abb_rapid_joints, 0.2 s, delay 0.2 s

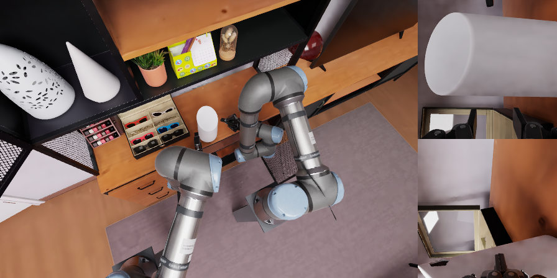R joints -100 -163 -126 84 134 80, 498 -333 -352, 76 57 -30, -33 -7 -94, 0. L joints -132 -168 -104 83 114 82, 472 -163 -355, 94 -31 -15, -16 -2 -99, 44. Camera 53 -28 644, 35 -17 -92, -44 -90 0
T_ROB_R: MoveAbsJ [-99.7,-163.5,-125.7,84.4,133.7,80.1], vmax, fine, tool0;
T_ROB_R: g_MoveTo 0.3;
T_ROB_L: MoveAbsJ [-132.0,-167.8,-104.3,82.8,113.8,82.0], vmax, fine, tool0;
T_ROB_L: g_MoveTo 43.6;

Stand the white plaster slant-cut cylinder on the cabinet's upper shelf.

T_ROB_R: MoveAbsJ [-99.4,-164.2,-124.0,84.5,134.3,80.9], vmax, fine, tool0;
T_ROB_R: g_MoveTo 0.5;
T_ROB_L: MoveAbsJ [-131.4,-168.3,-103.3,82.9,113.4,82.5], vmax, fine, tool0;
T_ROB_L: g_MoveTo 44.0;
